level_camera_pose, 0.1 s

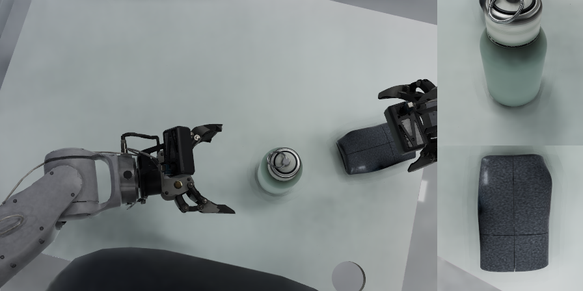R 284 857 198, -54 83 -16, -28 0 96, 121. L 19 853 139, 98 17 13, 14 -1 -99, 121. Camera 990, 0 98 20, 100 0 0
R571714300446583484472500596121 L505713285598517513514499401121

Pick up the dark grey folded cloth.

R570721299443581483472500596121 L508720285
